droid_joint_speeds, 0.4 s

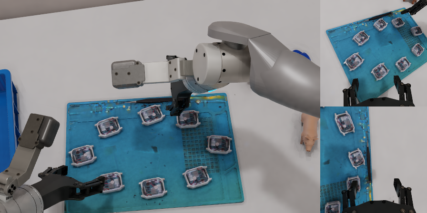R joints 79 11 -109 -57 37 33 25, 591 -8 107, 41 23 -88, 91 -6 41, 72. L joints -6 43 24 -101 -52 47 -8, 444 172 86, 49 -50 -72, -47 -84 26, 72. Camera 126 76 911, 47 -7 -88, -14 -99 0

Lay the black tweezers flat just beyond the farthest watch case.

done
